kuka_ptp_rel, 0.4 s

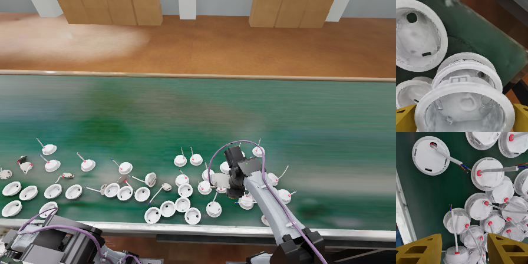R joints 17 83 74 -70 1 -70, 274 -147 184, 20 4 -98, 98 -4 20, 35. L joints 81 95 57 -51 0 48, 39 502 54, -1 2 -100, 55 -84 -2, 73. Camera -72 -12 902, 68 2 -74, 3 -100 1

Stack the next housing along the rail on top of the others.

R: GRIP(35.9)
L: GRIP(59.8)
